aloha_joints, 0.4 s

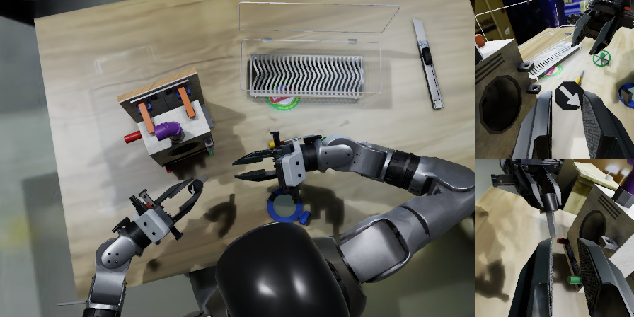R joints -6 -69 30 -28 31 -22 24, 200 -38 135, 31 94 -12, 90 -26 36, 18. L joints -6 67 -24 -23 -42 -16 -39, 209 48 131, 25 -96 -11, -95 -23 -19, 20. Camera 100 19 931, 15 -8 -99, -46 -89 0
[-0.109, 1.167, -0.415, -0.399, -0.735, -0.283, -0.689, 0.24, -0.097, -1.201, 0.518, -0.493, 0.544, -0.379, 0.418, 0.22]

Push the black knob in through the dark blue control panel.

[-0.096, 1.136, -0.418, -0.431, -0.347, -0.354, -0.550, 0.00, -0.078, -1.198, 0.520, -0.425, 0.597, -0.414, 0.463, 0.22]
